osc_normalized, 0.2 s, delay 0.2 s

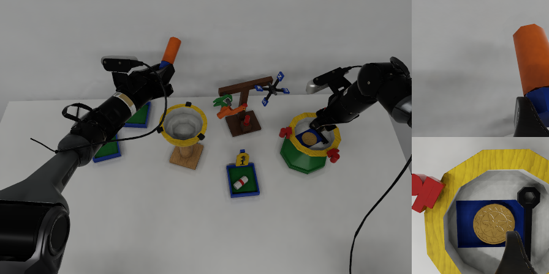R 432 -250 142, 20 8 -98, 43 -90 1, 38. L 523 141 252, 81 -56 -15, -48 -79 37, 27. Camera 18 67 782, 52 -2 -86, -4 -100 0

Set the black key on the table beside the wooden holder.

[0.003, -0.004, -0.072, 0.002, 0.018, -0.004, 0.61, 0.000, 0.000, 0.000, 0.000, 0.000, 0.000, 1.00]
